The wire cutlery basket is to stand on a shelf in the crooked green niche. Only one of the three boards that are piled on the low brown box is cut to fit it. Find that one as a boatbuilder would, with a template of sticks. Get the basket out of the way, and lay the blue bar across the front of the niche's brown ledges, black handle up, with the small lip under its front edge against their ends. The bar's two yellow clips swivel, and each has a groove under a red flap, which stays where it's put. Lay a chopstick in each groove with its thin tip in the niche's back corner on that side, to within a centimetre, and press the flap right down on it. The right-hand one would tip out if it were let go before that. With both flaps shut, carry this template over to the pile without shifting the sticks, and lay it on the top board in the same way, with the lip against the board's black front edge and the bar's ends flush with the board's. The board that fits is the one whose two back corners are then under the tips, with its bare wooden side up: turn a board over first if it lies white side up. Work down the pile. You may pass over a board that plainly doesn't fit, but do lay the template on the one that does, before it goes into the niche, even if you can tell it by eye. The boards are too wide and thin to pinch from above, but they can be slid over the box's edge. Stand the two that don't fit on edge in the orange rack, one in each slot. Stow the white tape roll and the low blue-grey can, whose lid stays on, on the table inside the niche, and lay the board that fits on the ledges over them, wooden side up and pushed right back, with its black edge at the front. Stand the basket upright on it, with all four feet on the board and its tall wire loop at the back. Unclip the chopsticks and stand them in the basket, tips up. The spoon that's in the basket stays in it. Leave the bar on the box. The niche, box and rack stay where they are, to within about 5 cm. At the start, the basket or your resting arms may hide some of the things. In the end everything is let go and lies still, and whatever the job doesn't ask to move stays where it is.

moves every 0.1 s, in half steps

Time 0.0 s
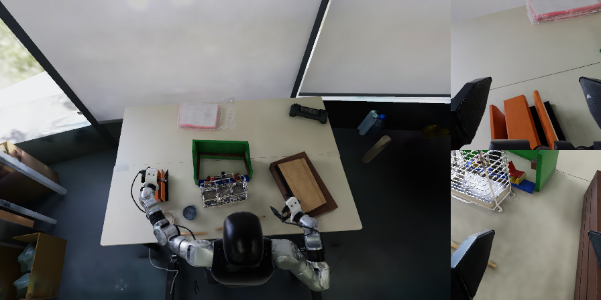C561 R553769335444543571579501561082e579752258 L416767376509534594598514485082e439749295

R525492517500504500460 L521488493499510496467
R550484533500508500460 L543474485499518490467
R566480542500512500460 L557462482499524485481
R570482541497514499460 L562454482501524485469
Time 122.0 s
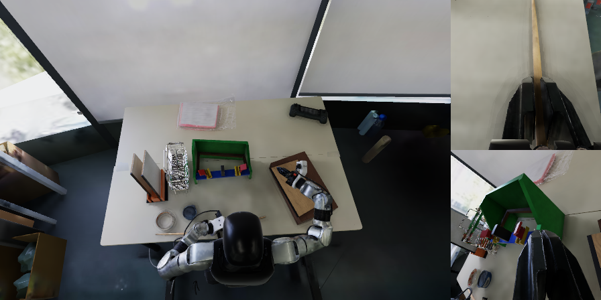C561 R552748366435526571564569534000e584745293 L505793314587544522524500403007e441757268

L492510501497498503494
L492510501497496503494
L492510501
L492510501
L492510501
L492510501
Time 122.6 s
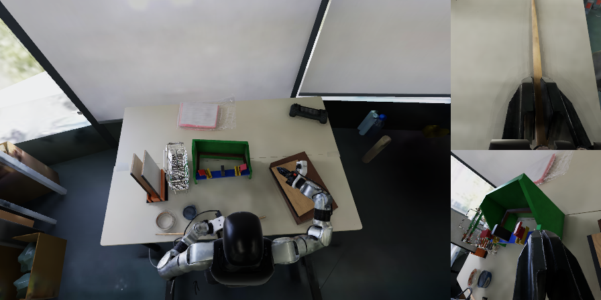C561 R552748366435526571564569534000e584745293 L505793314587544522524501403007e441757268

L492510501
L492510501
L494508500
L494508500
L494508500
L494508500
L494508500
L494508500
L494508500
L494508500
L492480503
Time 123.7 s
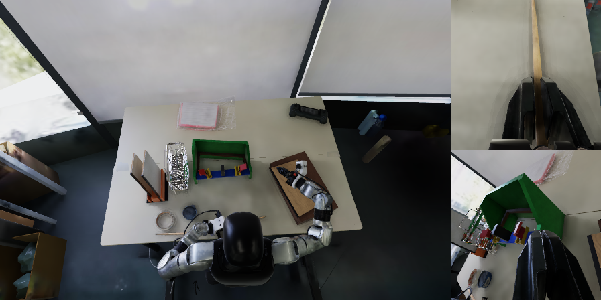C561 R552748366435526571564569534000e584745293 L505793314587544522525501403007e441757268

L494454506498494501494
L500434517499484496494
L511422530503476486494
L512424540504468482494
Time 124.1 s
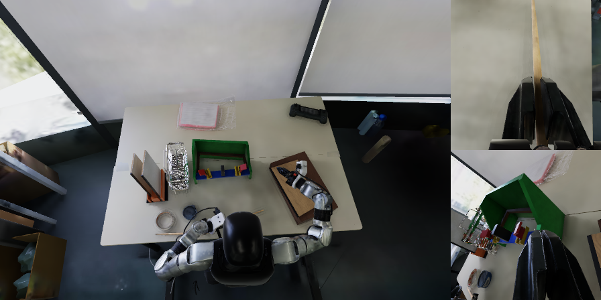C561 R552748366435526571564569534000e584745293 L504784318584544531536498407007e439755267

Re490512508 L509428543503464480494
Re490514508 L510428545503462480494
L510428545503462480494
R504504501 L509432543502462482494
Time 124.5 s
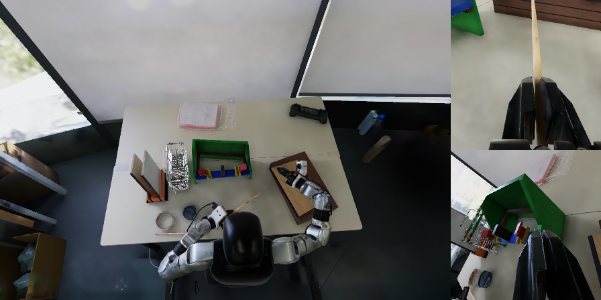C561 R552748366434525571564569535000e583746294 L505774326578535552557494418007e443759267

L509434543502462482494
L508440542501462485494
L508444542499462485494
L508452540498462488494
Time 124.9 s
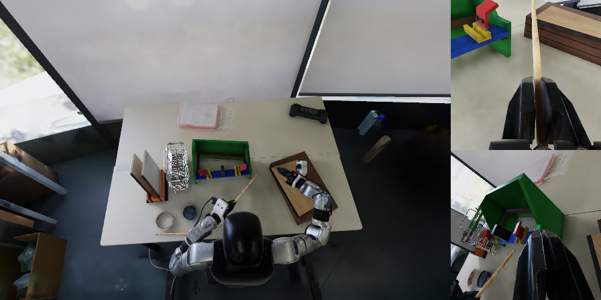C561 R552749366435526571564568534000e583746294 L507764335565528571576488436007e451766272

L508456540498462488494e552528556
R472510504493488492500e489500527 L507462538497462491494e555522559
R443518506488478483500e481490547 L511466536497462491494
R425532505481472477500 L513474538492462490494
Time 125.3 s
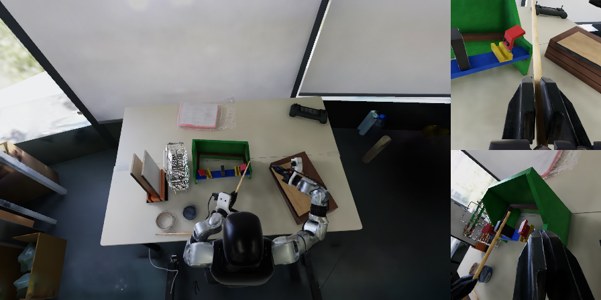C561 R545748367430530565565566538000e581745300 L507757343546526585589482458007e462770282

R425544504478470474500 L510482539491462493494
R423546504478470474500 L510490539490464495494
R425548504478470474500 L508496540490464495494
R430546502478472474500 L507512538486466497494e544492522
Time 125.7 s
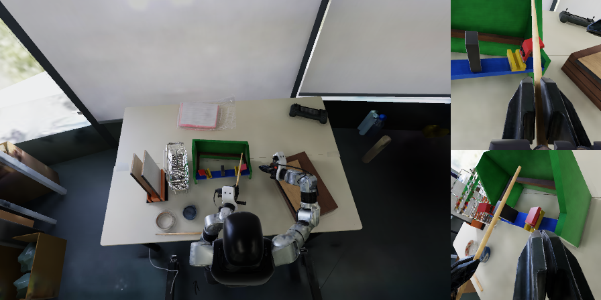C561 R531753369425546547566561544000e575740310 L508756350525531592595477481007e476771288

R441542502481474477500 L507520531486470497494e531494515
R455536499484480480500 L508520523489478498494
R478526499489490487500e485478518 L509506514496488495494e512496509
R493516498494496494500e499486504 L508508510497492497494
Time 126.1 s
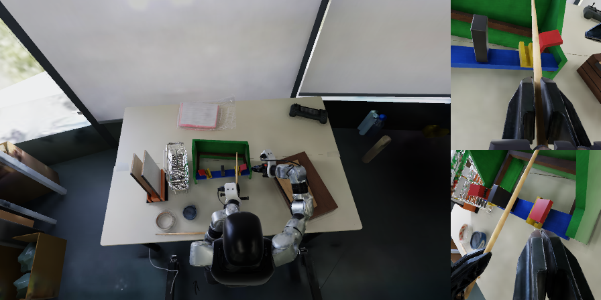C561 R524758369426558535567558546000e570736317 L508760354513539591597476496007e479770290

R496504499 L510512509494494496494
R491496499e502496499 L509506507497496497494e502498506
R494494500 L509504507499496496494
R496494501 L511504507499498496494
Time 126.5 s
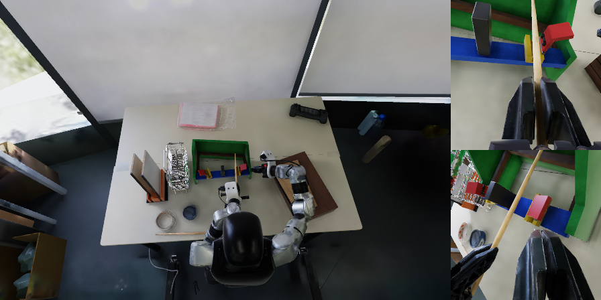C561 R524759369426558534567558546000e570735316 L508764355509543590597477501007e479770290

R496494501 L513506506498498494494
R496492501e502494499 L510498505e502498506
R496492501 L510498505501498496494
R494492502 L510500505499498496494
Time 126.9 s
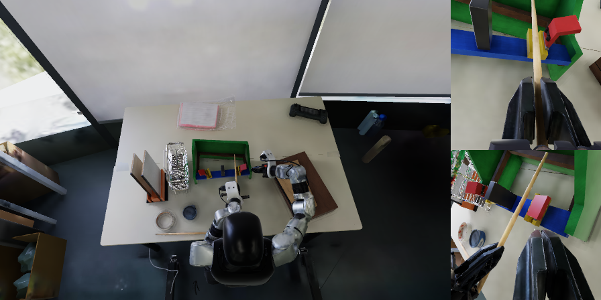C561 R524759369426558534567558546000e571734316 L508767356507546589597477504007e479770290

R494494502 L511502507498496494494
R496494501e502494499 L512496504e503498508
R496494501 L510494505
R496494501 L511490502
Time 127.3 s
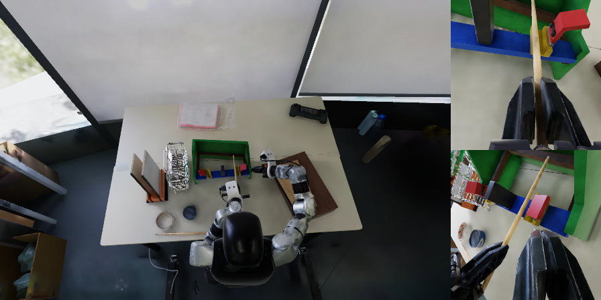C561 R524759369426558534567558546000e571734316 L508769356505547588597477507007e479770290

R494492502 L511488502
R494492502 L511486502
R496492501 L511486502
R496492501 L511486502
R496494501 L511486502
R496494501 L513486502
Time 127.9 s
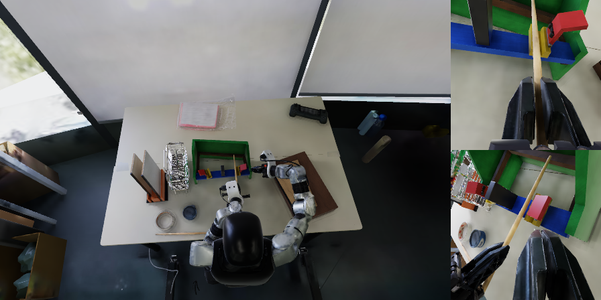C561 R524759369426558534567558546000e571734316 L508768357505547588597476507007e479770291

R496494501 L511490500
R496494501 L508490499
R496492501 L506490500
R496494501 L507490502
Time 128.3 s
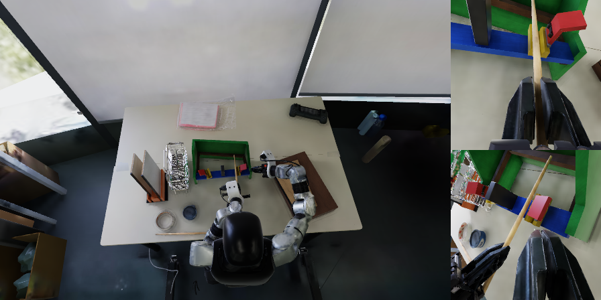C561 R524759369426558534567558546000e571734316 L508768356505547588597476507007e479770291

R496494501 L506490500
R496494501 L506490500
R496494501 L508490499
R496494501 L506490500
R498494501 L506492500
R498496501 L507490502
R498496501 L507490502
R498496501 L506492500
R498496501 L506492500
R498496501 L506492500
R498496501 L506492500
R498496501 L515502505506502498494
R498496501 L523512511508502499494
R498496501 L519516510508502499494
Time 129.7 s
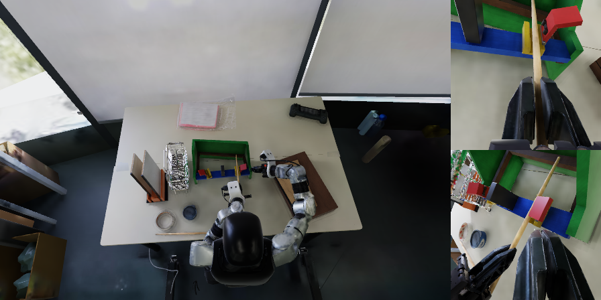C561 R524759369426558534567558546000e571734316 L511770357507545589597476505007e479770290

R498496501 L513512506506500498494
L507508502
L504506501
L500502500504512499494
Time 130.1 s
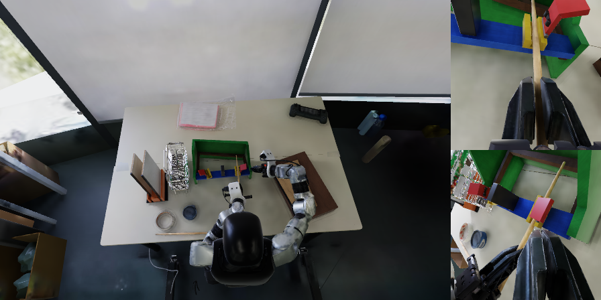C561 R524758369426558534567558547000e571734316 L511773358507544589597476505007e477771289

L496496501504522499494
L496494499503528497494
L496494499501530496494
L496494499501530496494
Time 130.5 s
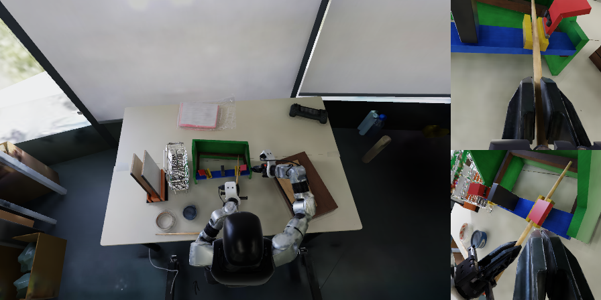C561 R524758369426558534567558547000e571734316 L508773358520543588597477490007e470770290

L496494499501530496494
L496494501501530497494
L496494501501532497494
L497494503501530496494
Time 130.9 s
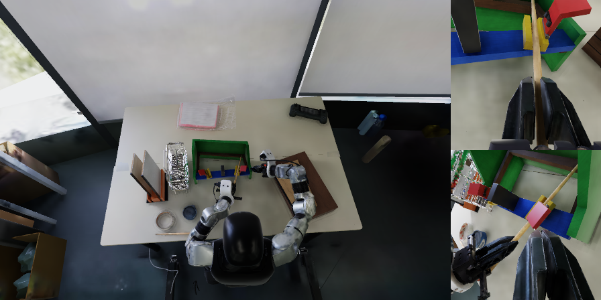C561 R524758369426558534567558547000e571734316 L506773359534543584594477474007e462768291

L500494506499526496494
L508494510499518496494
L513494512499510496494
L513494512501506496494
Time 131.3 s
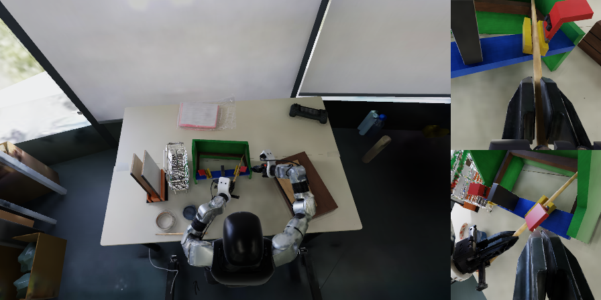C561 R524758369426558534567558547000e571734316 L505773361540544580591477467007e459766294

L513494512501504496494
L511494507
L510494503
L508494499
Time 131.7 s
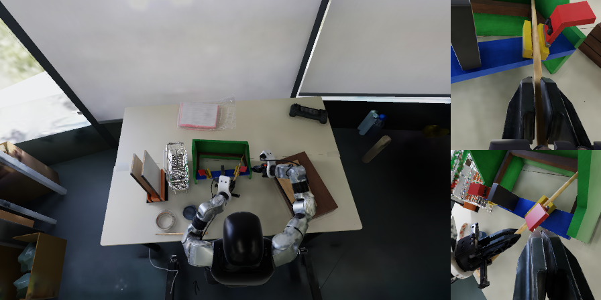C561 R524758369426558534567558547000e571734316 L506773362541544580591476467007e459766295

L508494499
L508494499
L508494499
L508494499
L508494499
L508494499
L508496499
L508496499
L506496498
L506496498
L506494498
L506494498
L506496498
L506496498
L506496498
R496526501501502502500 L504496499499506498494
R492552501501504504500 L503498497499508498494
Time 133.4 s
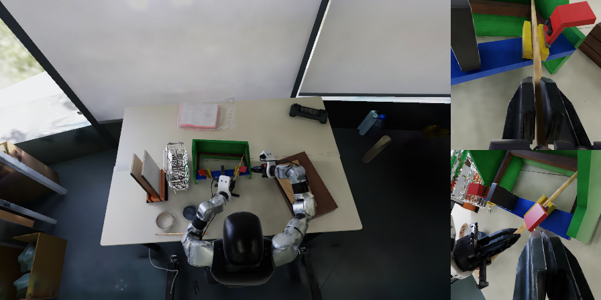C561 R523760369425557535566559546000e571735316 L506773362542544580591476465007e459766295

R479550506 L505498496499508498494
R469532513504504501500 L505498496
R460512519 L505498496
R457506522 L505498496
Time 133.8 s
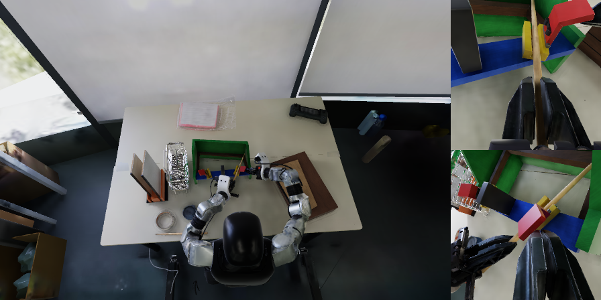C561 R517765371425555536566559546000e568739317 L505773362543544579590477464007e458765295

R457504522 L505498496
R459504521 L507498495
R466512518 L506498498
R470514517 L506498498
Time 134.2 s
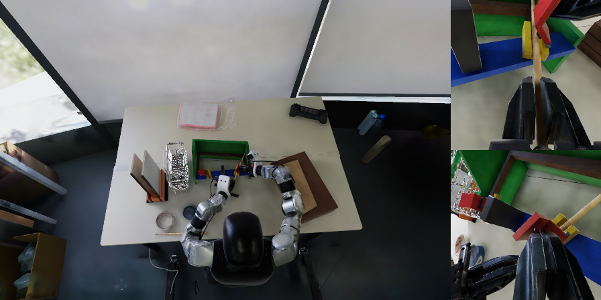C561 R509766374425555537566559546000e562739320 L505773362543544579590476464007e458765295

R481512511 L504498499
R488514508 L504496499
R489516506 L504496499
R491518503 L506498498
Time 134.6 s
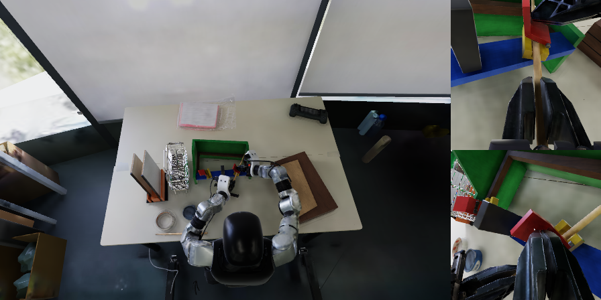C561 R507768375425555537567559545000e559739321 L505773362543544579590476464007e458765295

R492518503 L504498499
R494518502 L504496499
R496518501 L504496499
R497520499 L504496499
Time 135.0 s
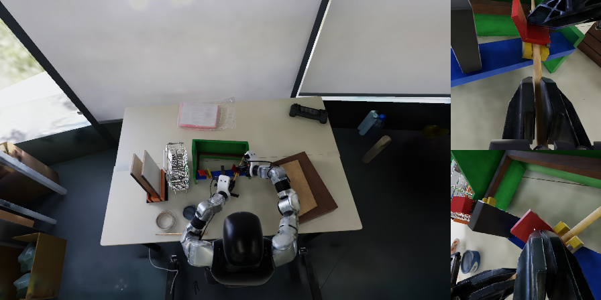C561 R507769376425555537566560546000e559740321 L505773362543544579590476464007e458765295

R497524499 L504496499
R497522499 L504498499
R497522497 L504498499
R497522497498500494500 L504498499
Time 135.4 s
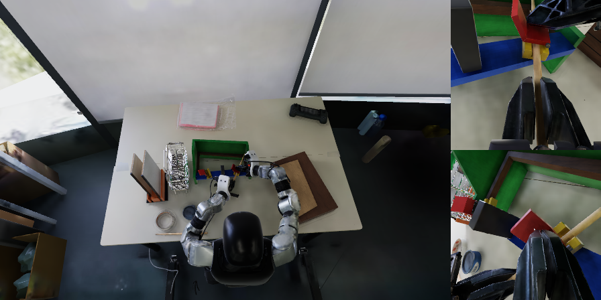C561 R507769376424553537565560546000e559740321 L505773362543544579590476464007e458765295

R497522497498500494500 L504496499
R497522497498500494500 L504496499
R497522497498500494500 L504496499
R497520497497500492500 L504498499
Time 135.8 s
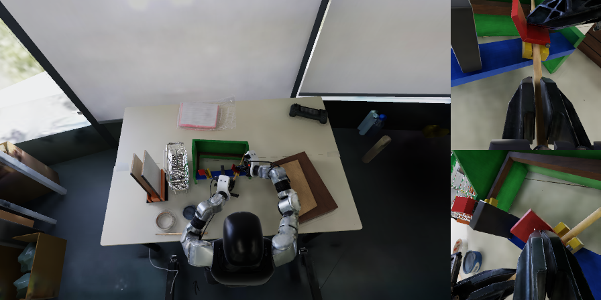C561 R507769376423553537564561546000e559740321 L505773362543544579590476464007e458765295

R499520496497500492500 L504498499
R499522496497500492500 L504498499
R497522497498500494500 L504498499
R499522496498500494500 L504498499
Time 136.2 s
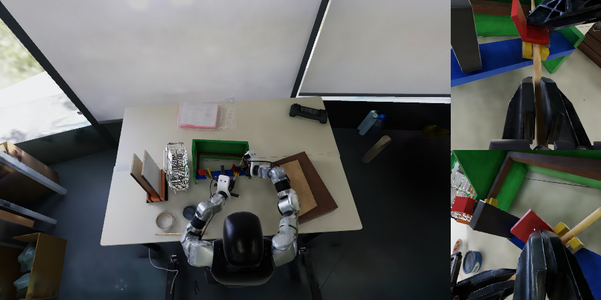C561 R507769376424553537564561546000e559740321 L505773362543544579590476464007e458765295

R499522496498500494500 L504498499
R497520497497500492500 L504498499
R497520497497500492500 L504498499
R499522496498500494500 L504498499500500500526
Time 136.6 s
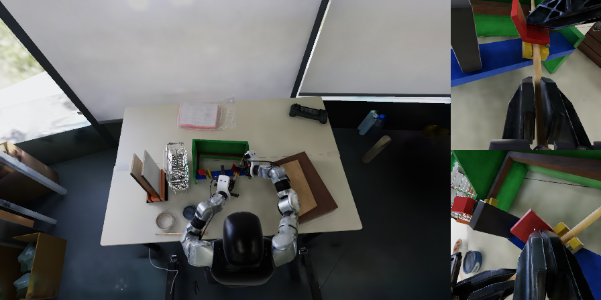C561 R507769376424553537565561546000e559740321 L506773362545543578589475463010e458765295

R499522496500500494500 L504498499500500500526
R496520495498500494500 L491502503501496502517
R497520492498500494500 L477504513502490506500
R497522492496500495500 L475504513502490506500
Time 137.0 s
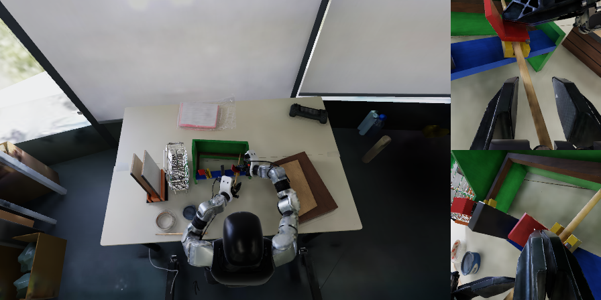C561 R507769376424553538565560546000e558740321 L510772360550542576587473459031e459766295

R497520492496498495500 L475506513500488506500
R497522492496498495500 L475506513500488506500
R497522492496498495500 L473506514500488506500
R497520492496498495500 L473506514502490506500
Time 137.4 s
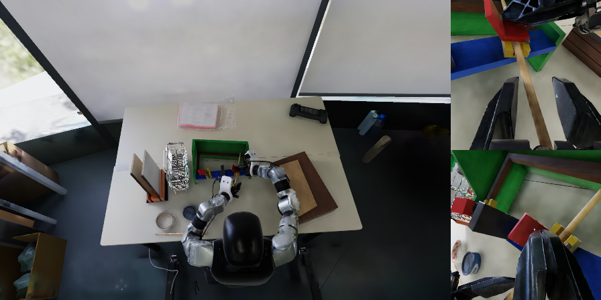C561 R507769376424552538565561546000e558740321 L510772360549542576587473459031e459766295

R497522492495500493500 L475504513502490506500
R497522492495500493500 L473504514502488506500
R508502487495500493500 L469486515500488506500
R519482481496498495500 L465468515500488506500
